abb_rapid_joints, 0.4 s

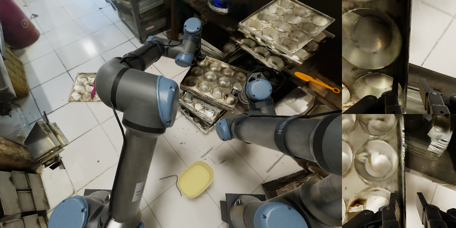R joints -71 -107 -136 -5 69 42, 536 -352 289, 45 -22 -87, -46 -89 -1, 29. L joints -108 -145 -60 -45 88 188, 805 -111 285, 32 -14 -94, 45 89 2, 30. Camera 76 1 1007, 44 2 -90, 3 -100 -1
T_ROB_R: MoveAbsJ [-70.6,-106.5,-135.8,-5.5,69.1,42.0], vmax, fine, tool0;
T_ROB_R: g_MoveTo 29.5;
T_ROB_L: MoveAbsJ [-108.1,-145.1,-59.9,-44.7,87.8,188.1], vmax, fine, tool0;
T_ROB_L: g_MoveTo 29.7;

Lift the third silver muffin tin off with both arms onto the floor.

T_ROB_R: MoveAbsJ [-70.9,-107.7,-135.4,-4.4,69.2,41.7], vmax, fine, tool0;
T_ROB_R: g_MoveTo 30.0;
T_ROB_L: MoveAbsJ [-108.1,-145.3,-59.8,-44.7,87.8,188.1], vmax, fine, tool0;
T_ROB_L: g_MoveTo 30.1;
